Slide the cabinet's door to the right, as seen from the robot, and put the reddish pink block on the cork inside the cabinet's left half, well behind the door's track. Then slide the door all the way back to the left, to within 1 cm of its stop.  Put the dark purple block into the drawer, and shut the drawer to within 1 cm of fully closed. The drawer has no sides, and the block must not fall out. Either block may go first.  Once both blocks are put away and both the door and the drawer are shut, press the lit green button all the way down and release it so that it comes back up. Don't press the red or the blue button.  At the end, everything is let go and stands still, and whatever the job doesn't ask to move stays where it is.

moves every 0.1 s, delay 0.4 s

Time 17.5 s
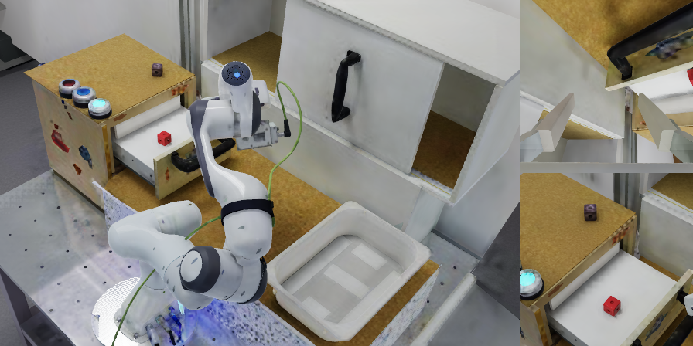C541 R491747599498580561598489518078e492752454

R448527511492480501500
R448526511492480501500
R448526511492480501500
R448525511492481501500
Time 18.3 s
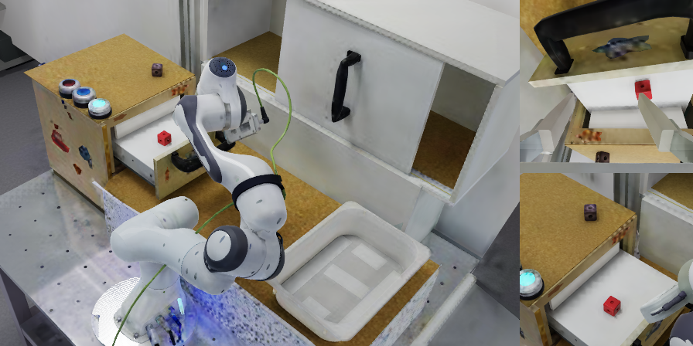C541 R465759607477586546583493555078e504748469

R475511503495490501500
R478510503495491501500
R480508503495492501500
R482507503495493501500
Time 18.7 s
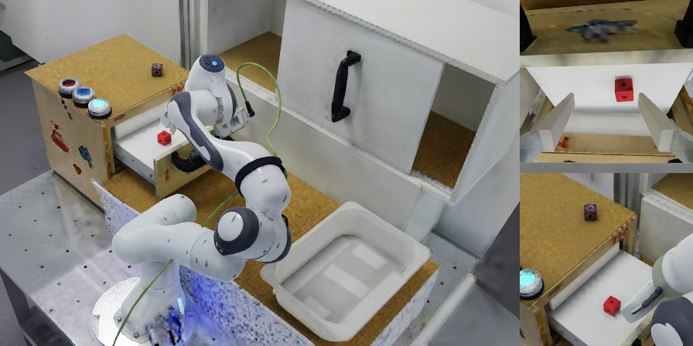C541 R452766611471588538573495568078e508744478

R484506502496494502500
R486506501496495502500
R487505500496495502500
R487505500496495502500
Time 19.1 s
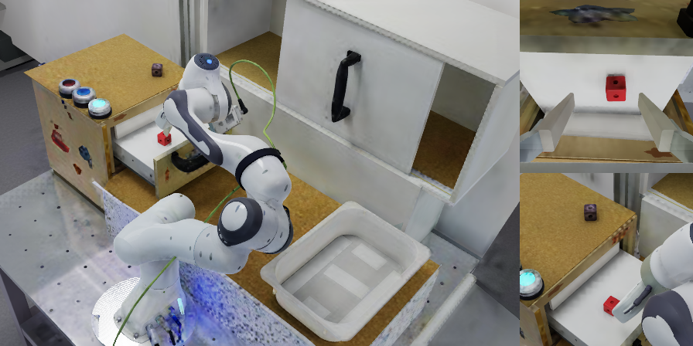C541 R447768613469589534568496574078e510742484

R487505500496495501500
R490504500497497501500
R492503499497498501500
R495502498497499502500
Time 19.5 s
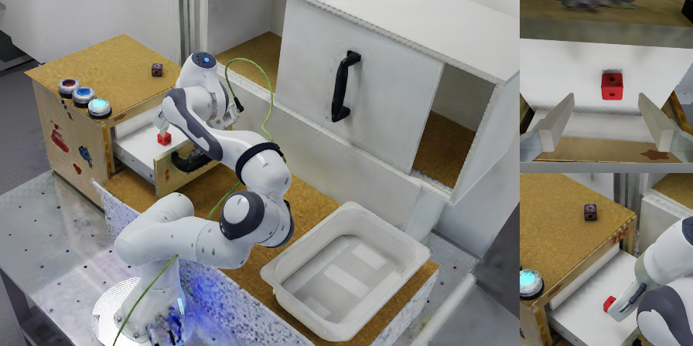C541 R444770614467589531564497577078e510740487

R496501497497499502500
R496501497497499502500
R496501497497499502500
R497502498
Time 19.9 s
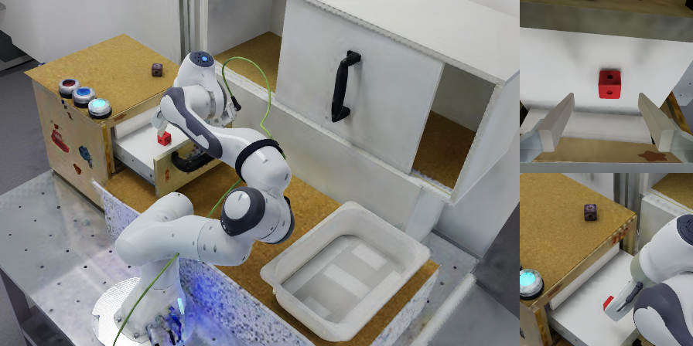C541 R442771615467590529562498578078e511740489

R499502499
hold
R502501499
R503500499
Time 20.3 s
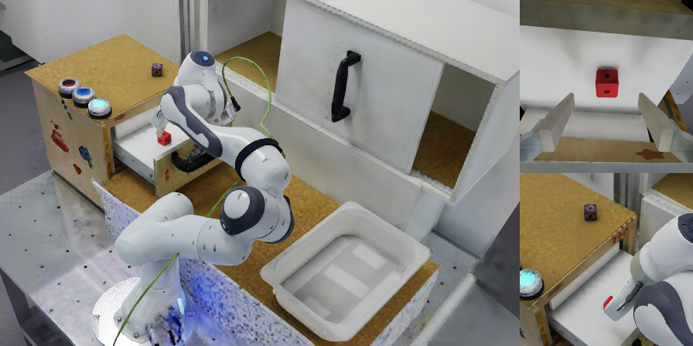C541 R441771614465589528561500579078e510739490

R502500499
hold
hold
R498499498
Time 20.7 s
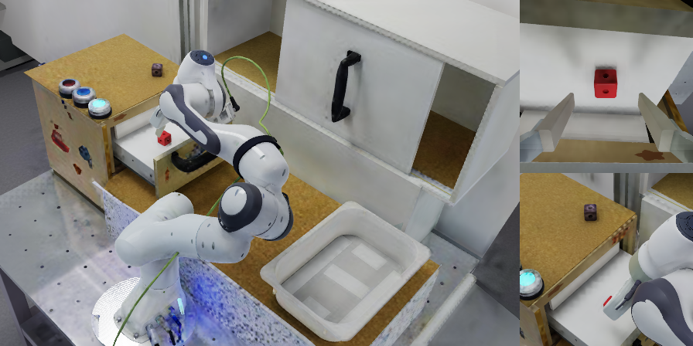C541 R440771615465590526561501579078e509737490

R498499498
R498499498
R497504500
R496510501
R493518503
R492524504
R493526506
R495524506
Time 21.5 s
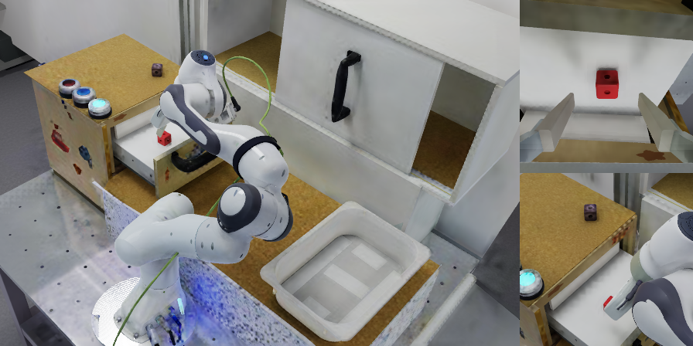C541 R441771615465590527562501579078e509737489

R497521507
R498518507502500497500
R499516507502500497500
R499515506502500497500
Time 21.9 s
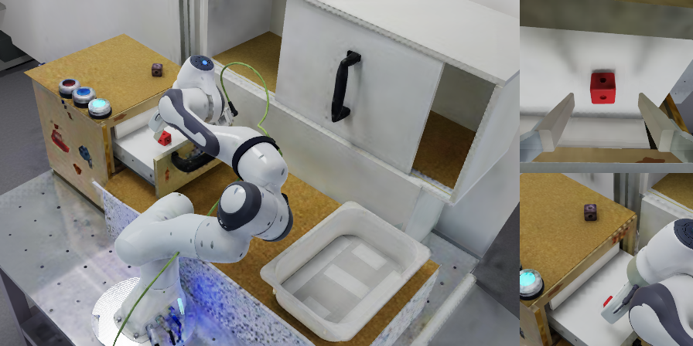C541 R438776615463589526561503579078e509737490

R499515506
R498514506
R499511505
R499509505
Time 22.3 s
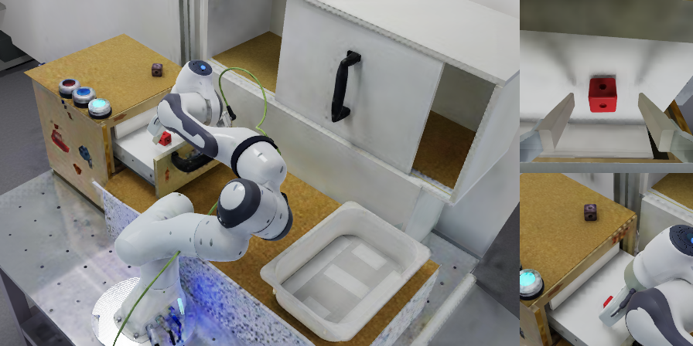C541 R437780616463589526561502579078e509736490

R500506504
R500506504
R500505504501500498460
R500505504501500498460
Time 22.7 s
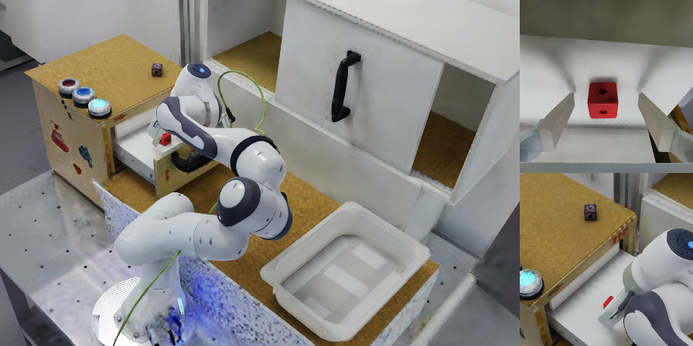C541 R437782616463589526561502579078e509735491

R499505504501500499460
R498503503500501500460
R498501501500501500467
R499501500499501500468
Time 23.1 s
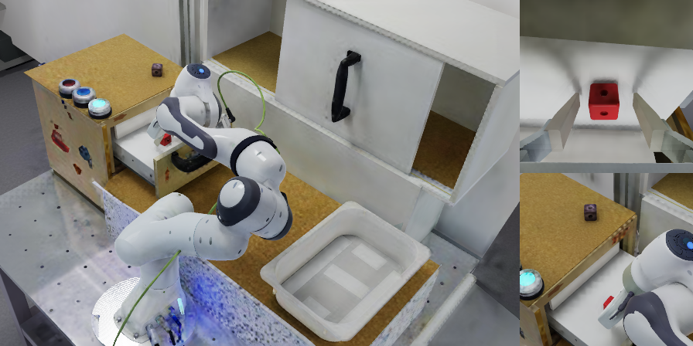C541 R437782616464589527561501579055e509735491

R500501499499500500468
hold
hold
hold
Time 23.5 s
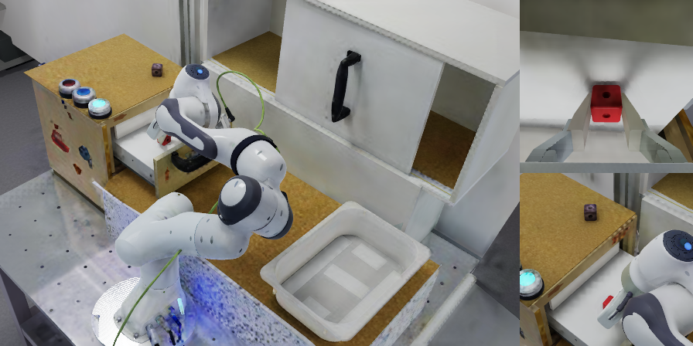C541 R437783618465590527561500579033e509736492

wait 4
R501501498
R501501498
R501501498
R501501498
R501501498
R501501498
R501501498
R501493498500502500490
R501485498500503500490
R501467499500507500490
R501449500501510500490
R504432506502515501490
R507423510503518502490
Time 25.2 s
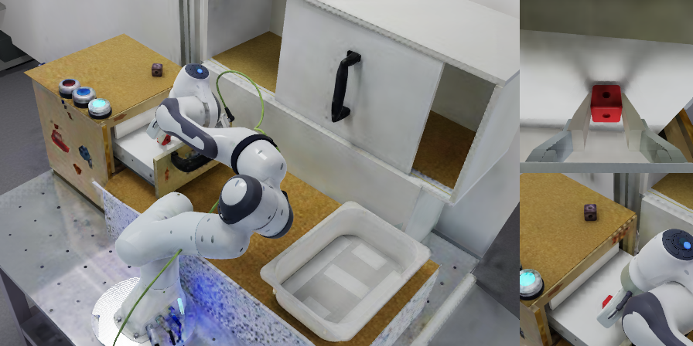C541 R437783618465590527562500579033e509735492

R514429516503522503490
R520439521503524502490
R526453526503526501490
R529462530503527500490
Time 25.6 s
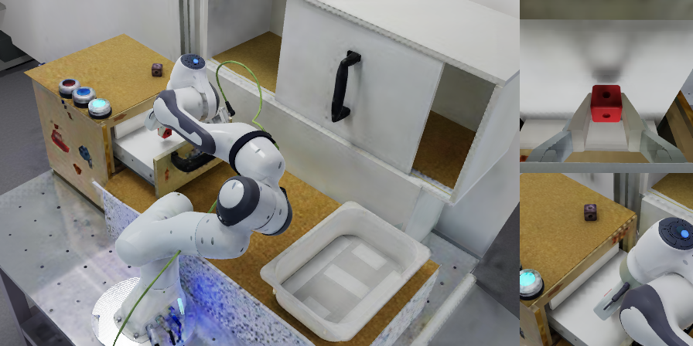C541 R438773617470591529570500572033e508734492

R531469533503528499490
R531472537504529499490
R532474540505529498490
R533475542505529497490
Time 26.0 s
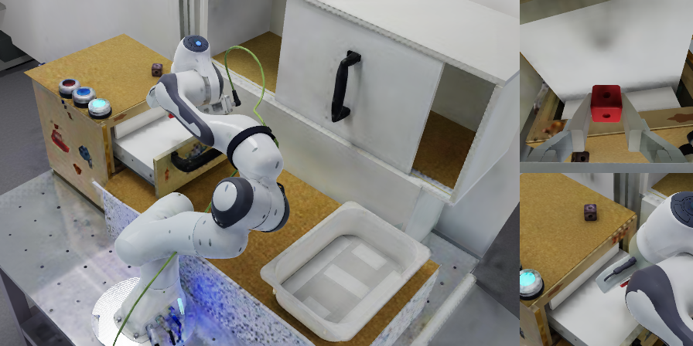C541 R446758622475589538585501553033e505731490

R535475543506529497490
R535475544506529496490
R536475544506528496490
R536476545506528496490e458464522
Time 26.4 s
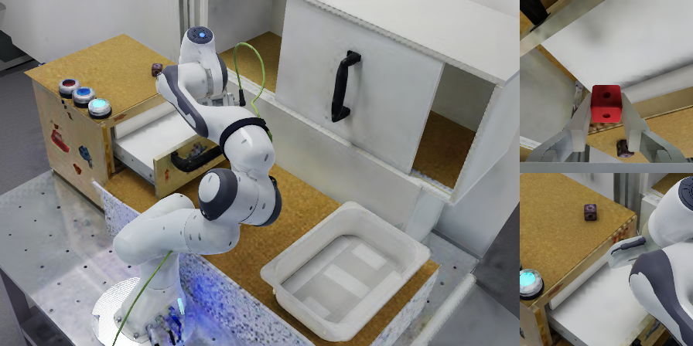C541 R456753629485589544596503528033e498724489

R536477546506526496490
R536478547505525497490
R535480548505522497490
R535481550505520496490
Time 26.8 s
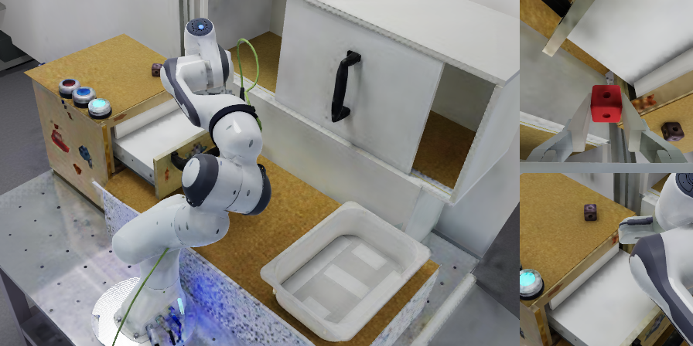C541 R468748637499588548600502499033e490716491

R534481551505518496490
R531483552504515496490
R527484554504512497490
R524484555504511498490
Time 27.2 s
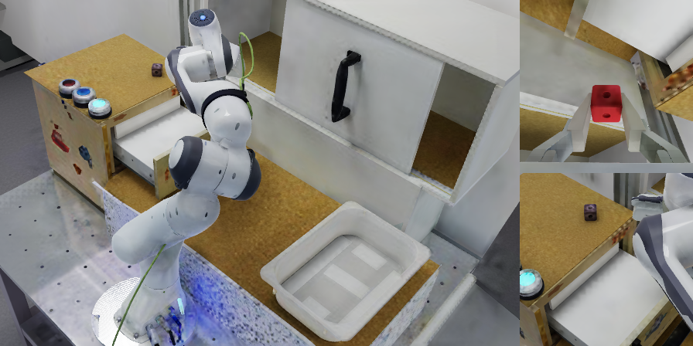C541 R480746646511587548596502474033e483710498

R523484556504509498490
R523483556504508497490
R524482556504506496490
R522480549503505495490
